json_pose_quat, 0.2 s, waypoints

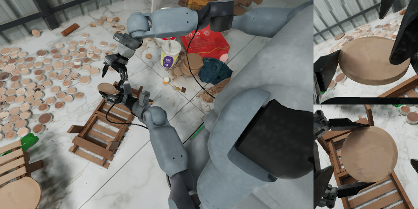R 501 208 308, -6 67 -74, 100 9 -1, 101. L 498 230 287, 96 20 -18, 11 -91 -41, 87. Camera 84 395 933, 25 -40 -88, -69 -71 13
{"right": {"position": [0.501, 0.208, 0.308], "rotation": [0.267, -0.632, -0.686, -0.242], "gripper": 0.101}, "left": {"position": [0.498, 0.230, 0.287], "rotation": [0.198, -0.763, 0.088, -0.609], "gripper": 0.087}}

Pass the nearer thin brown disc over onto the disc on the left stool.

{"right": {"position": [0.503, 0.183, 0.331], "rotation": [0.261, -0.637, -0.686, -0.237], "gripper": 0.070}, "left": {"position": [0.497, 0.237, 0.287], "rotation": [0.203, -0.762, 0.075, -0.610], "gripper": 0.075}}
